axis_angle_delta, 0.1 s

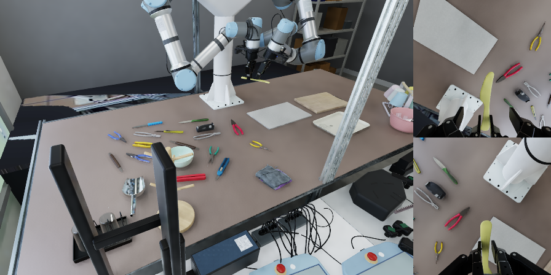R 320 0 290, 0 0 -100, -57 82 0, 25. L 372 35 309, -28 -19 -94, 56 -83 -1, 88. Camera 1445 -870 789, -74 38 -56, 45 89 0

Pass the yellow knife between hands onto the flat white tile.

right position: 0.8 0.6 2.3; rotation: 0.42 -0.15 0.89 0.3; gripper: 0.0
left position: 0.0 0.0 0.0
